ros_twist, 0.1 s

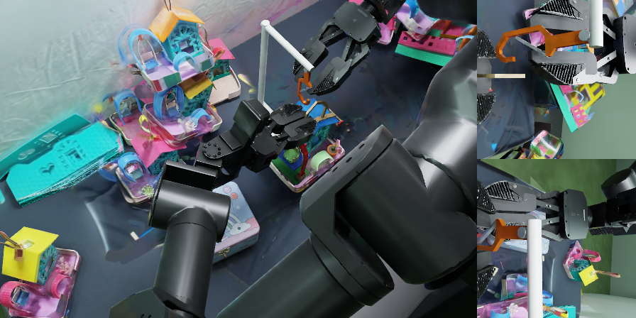R 309 -38 270, 6 86 -50, 99 -9 -4, 24. L 275 0 222, -9 -95 -31, -99 10 -2, 4. Camera -22 469 1084, 33 -33 -89, -70 -71 0

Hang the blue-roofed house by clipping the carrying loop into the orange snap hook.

right_twist: {linear: {x: 0.000, y: 0.000, z: 0.000}, angular: {x: 0.00, y: 0.00, z: 0.00}}
right_gripper: {position: 0.017}
left_twist: {linear: {x: 0.017, y: -0.003, z: 0.003}, angular: {x: 0.00, y: 0.00, z: 0.00}}
left_gripper: {position: 0.000}
